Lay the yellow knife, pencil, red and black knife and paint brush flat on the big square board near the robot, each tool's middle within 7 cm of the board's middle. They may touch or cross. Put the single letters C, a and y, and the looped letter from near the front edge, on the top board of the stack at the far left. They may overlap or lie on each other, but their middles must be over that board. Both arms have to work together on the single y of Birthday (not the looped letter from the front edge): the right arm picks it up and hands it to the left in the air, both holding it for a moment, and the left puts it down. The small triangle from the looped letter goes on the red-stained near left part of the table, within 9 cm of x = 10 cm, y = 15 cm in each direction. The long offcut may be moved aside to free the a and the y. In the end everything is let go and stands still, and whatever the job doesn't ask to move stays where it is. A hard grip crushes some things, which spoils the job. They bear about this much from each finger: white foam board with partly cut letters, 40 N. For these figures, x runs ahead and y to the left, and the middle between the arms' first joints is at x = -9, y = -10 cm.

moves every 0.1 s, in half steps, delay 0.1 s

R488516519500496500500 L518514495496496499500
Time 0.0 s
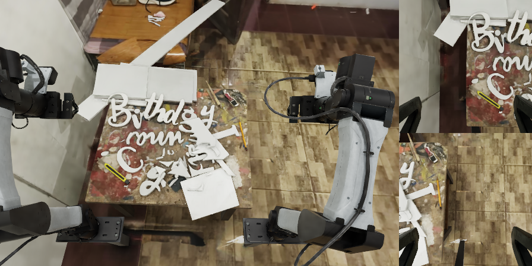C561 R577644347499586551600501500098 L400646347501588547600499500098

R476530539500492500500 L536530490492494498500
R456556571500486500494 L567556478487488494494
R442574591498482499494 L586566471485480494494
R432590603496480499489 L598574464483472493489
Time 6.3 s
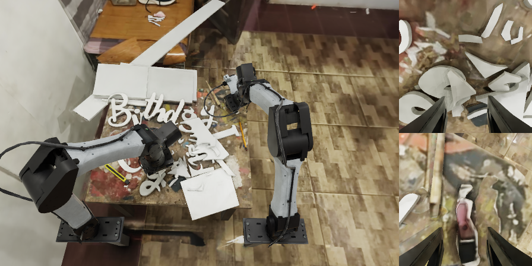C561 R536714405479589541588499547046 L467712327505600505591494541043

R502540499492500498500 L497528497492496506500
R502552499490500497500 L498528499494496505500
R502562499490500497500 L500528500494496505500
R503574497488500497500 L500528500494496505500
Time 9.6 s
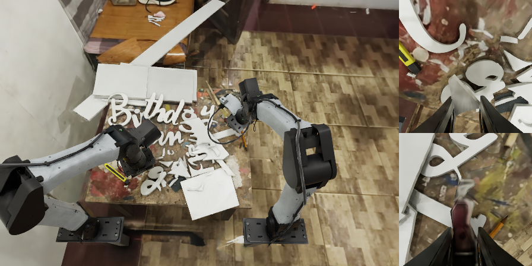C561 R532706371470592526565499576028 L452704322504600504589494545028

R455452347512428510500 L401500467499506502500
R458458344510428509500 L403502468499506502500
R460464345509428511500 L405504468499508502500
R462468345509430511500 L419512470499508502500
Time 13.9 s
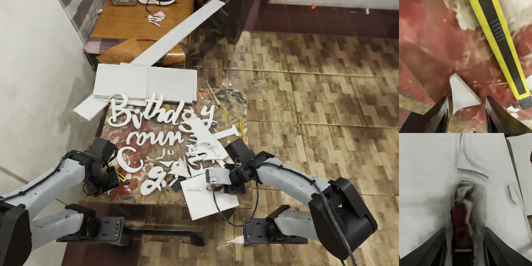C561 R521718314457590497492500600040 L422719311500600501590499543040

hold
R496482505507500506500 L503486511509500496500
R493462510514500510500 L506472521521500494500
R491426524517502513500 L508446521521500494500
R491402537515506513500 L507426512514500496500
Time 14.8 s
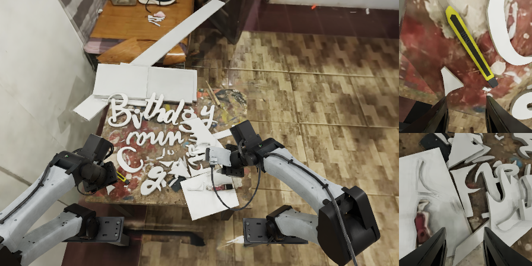C561 R517702331449585513505487599040 L425707313506598517593489535041

R507512654491568508494 L552488501534556499506
R508512657491570508494 L548502493532558503500
R512514660491572508495 L545510490531560507506
R514514660491574510500 L544510492531560507500
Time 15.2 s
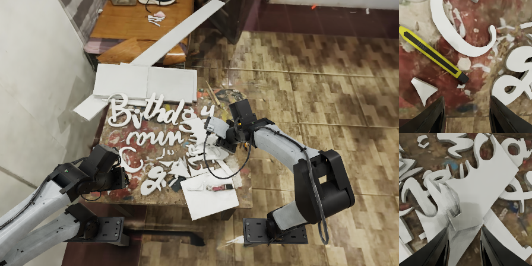C561 R516703361451582530539490592033 L436704314518592536598481499050

R516516661491576510500 L544510492533562508506
R517516661491576510500 L544510492535562508500
R519516664491578510500 L545510490535564510505
R520516666493578508500 L545512490535564510500
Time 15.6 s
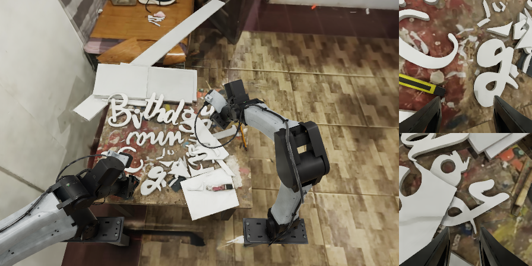C561 R515704385457580542564494577032 L443705314531584545593483468056

R521520662493578508495 L545516490536564511506
R526524653491578508495 L545520488536566511500
R528540619492562506500 L537534486523548513500
R530552590495546503500 L534544485511530512500
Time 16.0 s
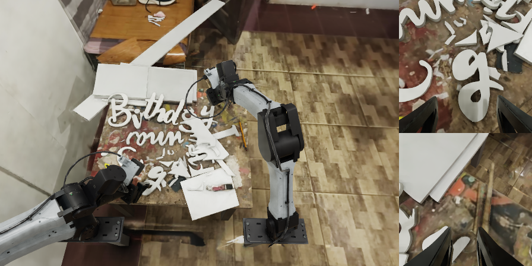C561 R514706411468579553585499552028 L452705315546573551579493439063

R530554546494530500500 L519548485501516511500
R527552522494520498500 L503546488497506510500
R522536509497514497500 L498528491498504508500
R519522508499512498500 L498518491498504506500
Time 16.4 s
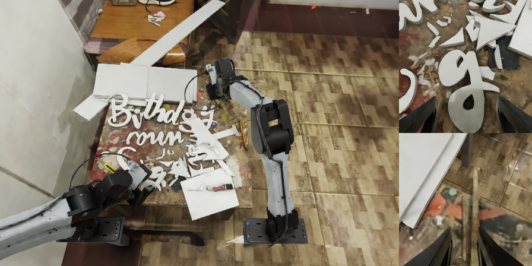C561 R515712419473579554591502542028 L455711314548573549574497433063

R519520506499512496500 L498512493498504506500
R520522504499510496500 L498512493499504504500
R520522504499510496500 L500510494
R520524502497510497500 L498512493
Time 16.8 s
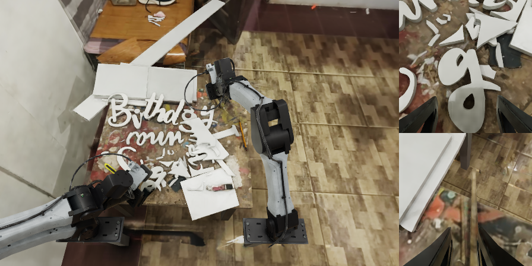C561 R515711420474579556591502541028 L455711314548573549574497432063

R517526499495508496500 L500508494
R513524498495506496500 L502506494
R509520496 L501502496
R506510495
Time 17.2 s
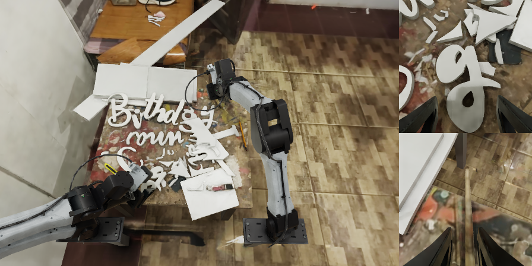C561 R517713420477579556593501538028 L455712313547574548573498431063

R503506497
R501504496
R501504496
R499504496
R501504496
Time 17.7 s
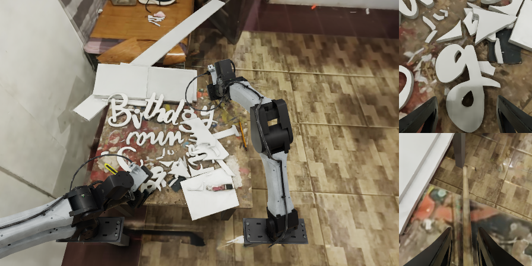C561 R517714420477580556593500537028 L455712313547574548573498431063

hold
hold
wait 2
R501512498498500499500 L500516500496498507500
R502528499497500497500 L498530499492498512500
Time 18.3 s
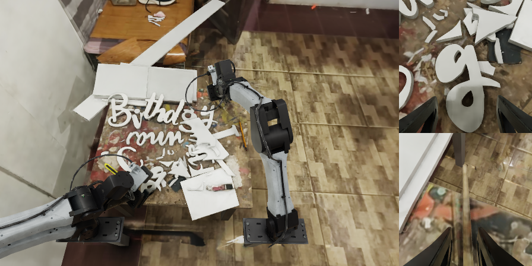C561 R517714420478580556593500537028 L455713313547574548573498431063

R502538499495500496500 L498534501490496512500
R502546499495500496500 L499530504491496508500
R502542501 L501528504493496508500
R501536502499500498500 L499530502491496508500
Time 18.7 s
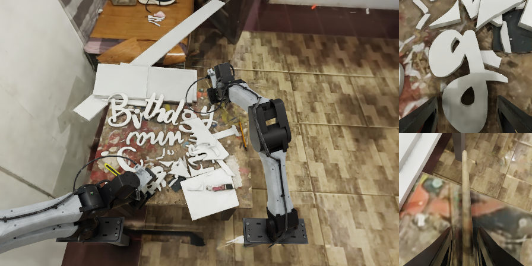C561 R518721419479582553593501537028 L455719313540581543572501431063

R501522504 L499520502494494505500
R501518502 L499508504498494501500
R501518502 L496506501
R501518502 L496504501
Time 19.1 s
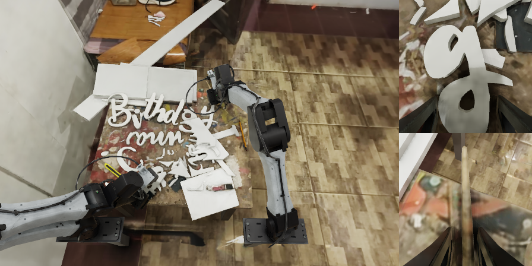C561 R518721419479582553593501537028 L455720313539581543573501432063

R501518502499500498494 L496504501498496501494
R501518502499500498494 L496504501498496501494
R501518502499500498489 L496504501498498501489
R502518501499500498489 L496504501498498501489
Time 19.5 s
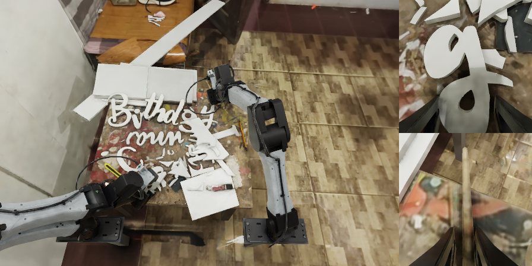C561 R517721419478582553593501537020 L455720313539581543573500432055

R504518501497500497490 L496504501498498501489
R504518499497502497493 L498504499498500501489
R505516497497502497494 L498504499498500501489
R506516495497500497494 L498504499498500501494
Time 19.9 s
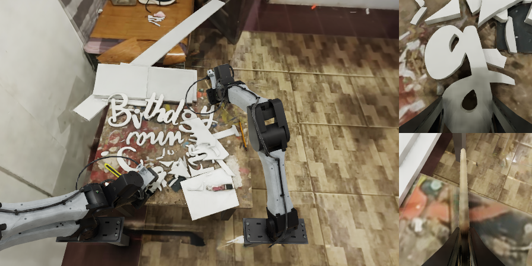C561 R517721420478581554593501537011 L455720313539581543573500432049

R506516495497500497495 L496504499498500501494
R506516495497500497504 L498504499498500501494
R504498501499502498500 L503484503502498494504
R502480507502502499500 L510466507506498487500
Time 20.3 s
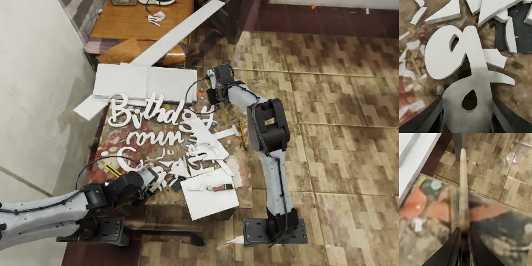C561 R517721420478581554593501537010 L455720313539581543573500432049

R500442513510502501500 L514428510508500486500
R497404518518502503500 L521388514512500481500
R497362495520498504500 L517362549512496479500
R495320474521494506500 L508354581512492481500
